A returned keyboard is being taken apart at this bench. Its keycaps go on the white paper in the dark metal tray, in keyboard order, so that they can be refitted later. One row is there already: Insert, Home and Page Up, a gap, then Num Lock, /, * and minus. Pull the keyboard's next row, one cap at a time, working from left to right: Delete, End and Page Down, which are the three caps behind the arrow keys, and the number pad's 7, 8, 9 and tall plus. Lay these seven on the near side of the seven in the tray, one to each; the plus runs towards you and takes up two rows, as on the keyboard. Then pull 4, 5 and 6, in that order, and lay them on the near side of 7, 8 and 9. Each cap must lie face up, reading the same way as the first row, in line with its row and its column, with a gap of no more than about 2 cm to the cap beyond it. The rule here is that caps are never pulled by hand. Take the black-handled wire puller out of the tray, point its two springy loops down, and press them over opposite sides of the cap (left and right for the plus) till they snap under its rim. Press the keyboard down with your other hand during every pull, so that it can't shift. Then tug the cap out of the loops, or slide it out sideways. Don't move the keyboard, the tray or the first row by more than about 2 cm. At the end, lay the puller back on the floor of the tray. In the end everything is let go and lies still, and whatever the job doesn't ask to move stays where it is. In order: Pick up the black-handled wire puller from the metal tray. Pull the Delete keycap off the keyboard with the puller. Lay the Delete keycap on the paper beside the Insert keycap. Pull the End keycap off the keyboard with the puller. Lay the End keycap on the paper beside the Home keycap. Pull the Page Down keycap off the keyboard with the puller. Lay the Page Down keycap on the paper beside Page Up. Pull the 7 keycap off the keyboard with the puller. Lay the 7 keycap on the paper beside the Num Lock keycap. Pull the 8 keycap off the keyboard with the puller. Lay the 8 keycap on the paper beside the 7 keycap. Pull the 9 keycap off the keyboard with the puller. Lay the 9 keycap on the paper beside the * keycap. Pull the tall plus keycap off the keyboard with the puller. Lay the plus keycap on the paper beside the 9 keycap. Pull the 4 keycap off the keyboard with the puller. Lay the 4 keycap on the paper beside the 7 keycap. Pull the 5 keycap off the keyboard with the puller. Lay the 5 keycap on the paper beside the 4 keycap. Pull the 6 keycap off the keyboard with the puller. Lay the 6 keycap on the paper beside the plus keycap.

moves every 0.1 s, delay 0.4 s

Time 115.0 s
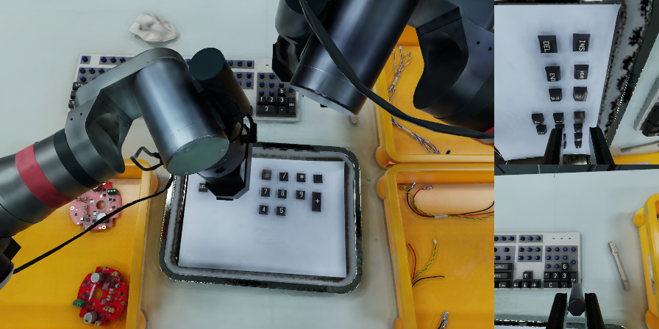C573 R520615329501589546600500497014e576563265 L493637293525597503508495600022e425574253

R500504500 L453497546503497501500
L456498543503498501500
L466504533502499501500
L471508528502498501500
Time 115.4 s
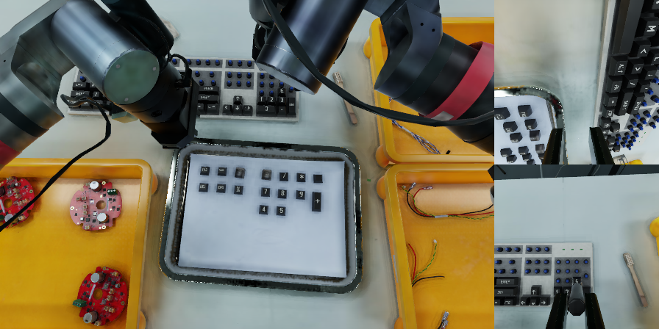C573 R516619333501589546600500497014e570563267 L470636314523597508507490599022e418568257

L485512516
L494512508
L500509501
L500506500
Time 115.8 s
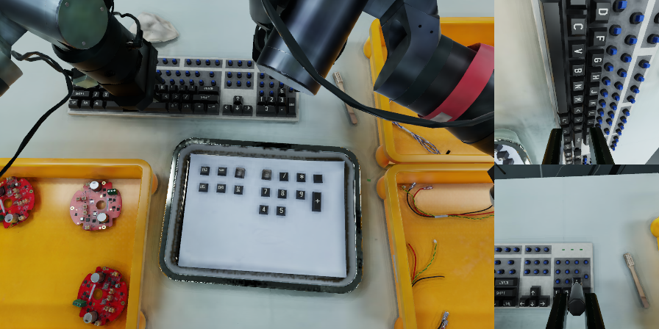C573 R516619333501589546600500497014e570563267 L454638329521597512505486599022e418563261

L501504500
L501502499
hold
hold
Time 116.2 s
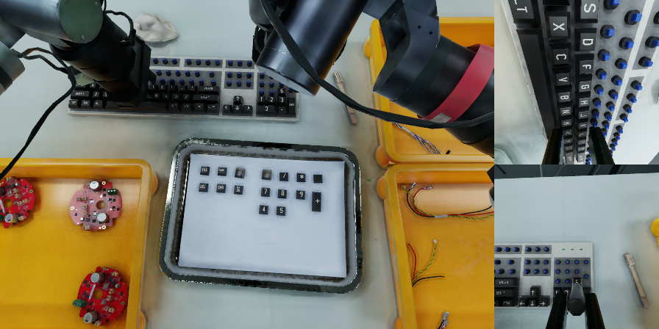C573 R516619333501589546600500497014e570563267 L453641331521597513504486599022e420563263

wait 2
R500501500 L501501500500500500512
R499503500 L501502500500500500512
R500506500 L500504500500500500507
R500508500 L499505500
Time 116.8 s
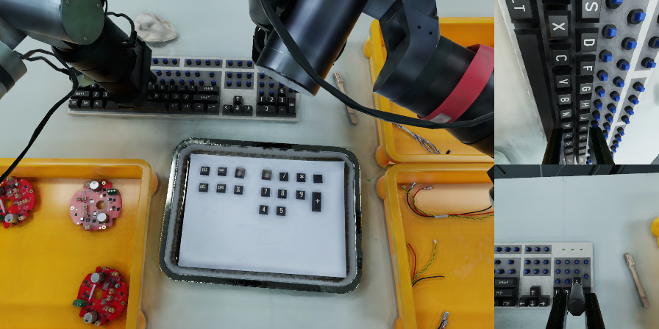C573 R516619333501589546600500497014e570563267 L453642331521597513504486599022e420563263

R500510499 L500504500
R500510499 L500503500
R500509500 L500503499
R501508500 L500503499
